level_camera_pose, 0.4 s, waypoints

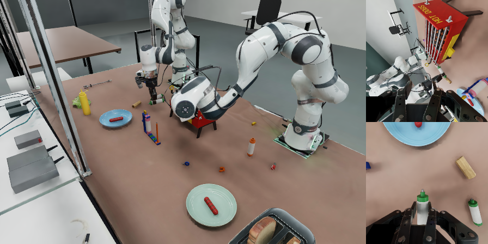R -189 717 1343, 6 100 2, -34 0 94, 28. L -28 526 1052, -10 30 95, -39 87 -32, 48. Camera 806, 0 55 84, 100 0 0
R453679586506600502466500594028 L493631513490530595461587468048

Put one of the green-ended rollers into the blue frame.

R457659578525597504515492599000
